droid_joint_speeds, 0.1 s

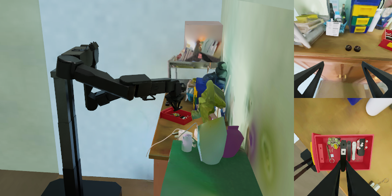R joints -77 16 82 -52 -76 19 70, 609 -66 77, 15 21 -97, 81 -59 0, 13. L joints -1 -4 3 112 6 1 -42, 450 235 41, 94 2 -35, 3 -100 2, 99. Camera 605 -1768 761, -10 93 -34, 99 10 0

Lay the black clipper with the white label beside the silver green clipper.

[0.06, 0.40, -0.05, -0.43, -0.02, -0.44, 0.02, 1.00, 0.00, 0.00, 0.00, 0.00, 0.00, 0.00, 0.00, 0.01]
